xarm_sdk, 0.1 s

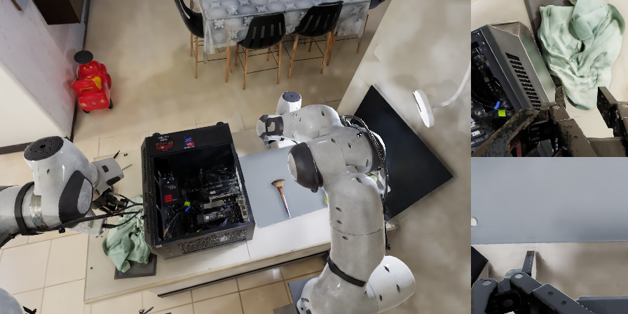R 668 -358 3, 6 0 -100, -8 100 0, 88. L 352 291 294, 0 0 -100, 37 93 0, 36. Camera 4 0 1041, 52 -12 -85, -22 -98 0
right.set_servo_cartesian([668.2, -358.4, 2.5, -179.8, 3.5, -175.2])
right.set_gripper_position(850)
left.set_servo_cartesian([352.1, 291.1, 293.7, -180.0, -0.3, 158.3])
left.set_gripper_position(348)

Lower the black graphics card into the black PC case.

right.set_servo_cartesian([665.7, -358.7, 0.1, -179.8, 3.6, -175.0])
left.set_servo_cartesian([352.3, 291.1, 293.6, -180.0, -0.3, 158.3])
left.set_gripper_position(344)
